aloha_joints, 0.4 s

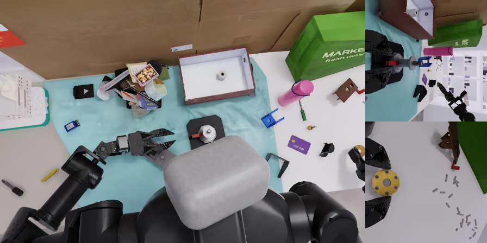R joints 65 -25 -46 -102 -58 19 10, 105 -667 46, 59 -33 -74, -52 -85 -4, 50. L joints 14 57 -30 -106 25 -20 -44, 241 72 118, 9 -96 -25, -100 -9 0, 21. Camera 139 44 1116, 16 -2 -99, -12 -99 0
[0.251, 0.994, -0.531, -1.854, 0.445, -0.342, -0.766, 0.23, 1.137, -0.434, -0.809, -1.781, -1.015, 0.329, 0.167, 0.54]

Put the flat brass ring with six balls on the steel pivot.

[0.251, 0.994, -0.531, -1.854, 0.445, -0.342, -0.766, 0.24, 1.288, -0.393, -0.863, -1.919, -0.981, 0.269, 0.533, 0.09]
